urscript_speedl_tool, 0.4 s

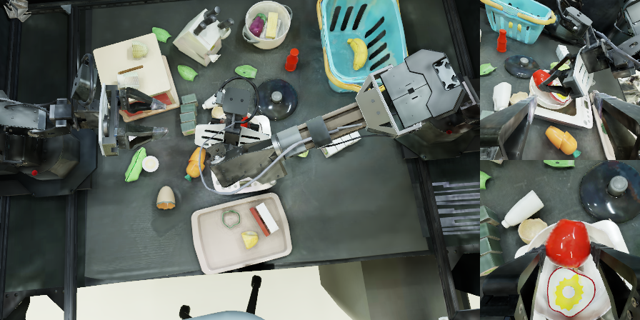R -14 706 234, 8 76 65, 99 2 -16, 48. L -160 596 210, 97 21 11, 19 -38 -91, 60. Camera 783, -1 98 21, 100 1 0

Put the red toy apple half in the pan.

speedl(in_tool([-0.001, -0.001, -0.001, -0.01, 0.00, -0.01]), a=5) # right
rq_move(238) # right
speedl(in_tool([0.000, 0.000, 0.000, 0.00, 0.00, 0.00]), a=5) # left
rq_move(0) # left
